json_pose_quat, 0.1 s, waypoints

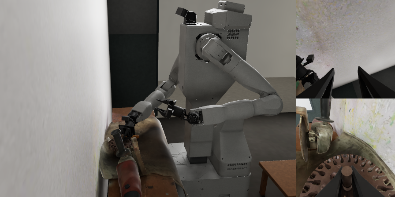R 533 227 93, 38 90 -22, 92 -39 -1, 16. L 333 302 336, 88 -41 26, -31 -5 95, 45. Camera 547 1797 919, -10 -93 -34, -99 11 0
{"right": {"position": [0.533, 0.227, 0.093], "rotation": [0.348, -0.653, -0.430, -0.518], "gripper": 0.016}, "left": {"position": [0.333, 0.302, 0.336], "rotation": [0.628, 0.540, 0.280, 0.485], "gripper": 0.045}}

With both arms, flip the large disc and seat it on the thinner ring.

{"right": {"position": [0.531, 0.229, 0.084], "rotation": [0.349, -0.652, -0.430, -0.518], "gripper": 0.000}, "left": {"position": [0.333, 0.303, 0.337], "rotation": [0.626, 0.541, 0.279, 0.487], "gripper": 0.046}}
